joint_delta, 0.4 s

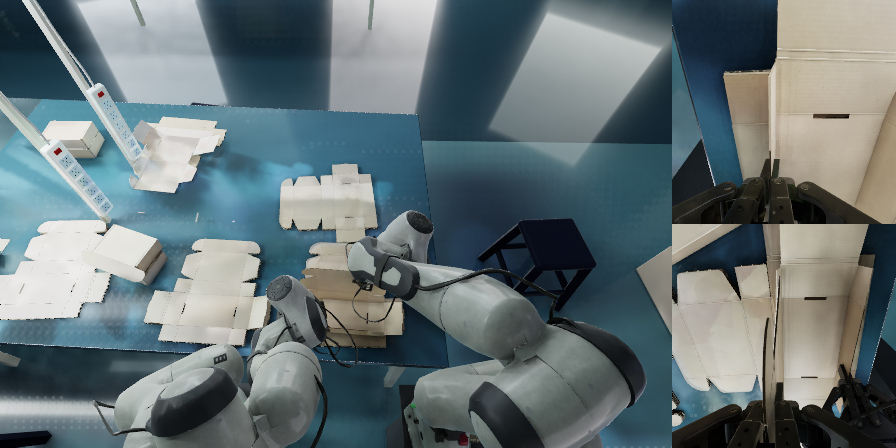R joints 10 -23 20 -160 44 143 89, 336 -76 182, 2 34 -94, -100 7 0, 3. L joints 29 -35 -93 -162 -99 141 -65, 227 16 53, 5 -30 -95, 100 -2 6, 3. Camera -138 -7 1170, 56 0 -83, 1 -100 1

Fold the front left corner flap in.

R500504500503498500500497 L502500500500500500500498
